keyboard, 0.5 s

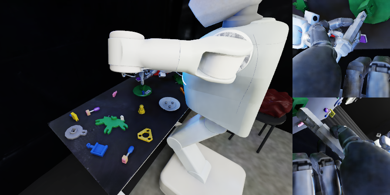R -28 504 884, -53 52 -67, 77 -3 -63, 22, tips -45 -79 200, -44 -110 200, -26 -76 100, -5 -78 93, 13 -85 83. L -45 441 843, 33 92 22, -81 15 57, 96, tips -57 45 197, -61 158 196, -25 77 99, -4 79 94, 15 84 84. Camera 622, 0 62 79, 100 0 0

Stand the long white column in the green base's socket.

R> f5 w1 j1 x22
